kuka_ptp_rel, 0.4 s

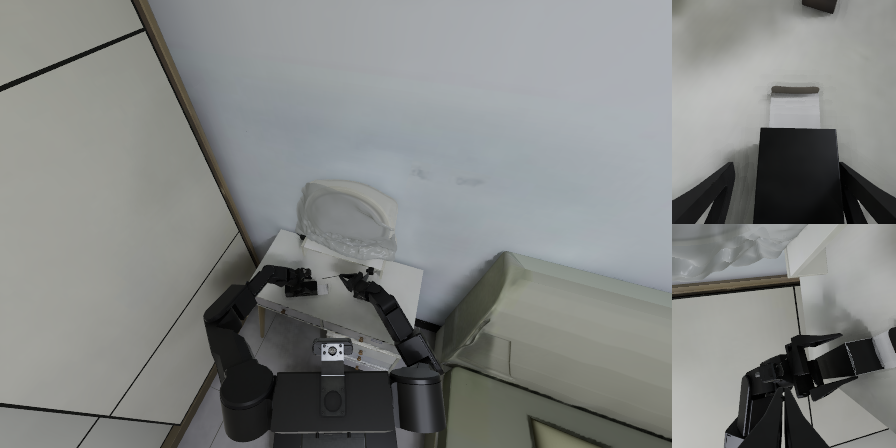R joints -21 19 26 -104 -118 -38 20, 473 -34 173, 59 77 -23, -21 -13 -97, 1. L joints 54 -31 -69 58 38 -56 -15, 497 114 43, 8 -70 -71, -99 -10 -1, 71. Camera -78 -11 1206, 63 0 -78, -1 -100 -1

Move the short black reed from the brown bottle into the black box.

R: GRIP(0.0)
L: PTP_REL {A1 -0.10, A2 0.10, A3 0.13, A4 -0.19, A5 -0.41, A6 -0.28, A7 0.24}
L: GRIP(61.9)
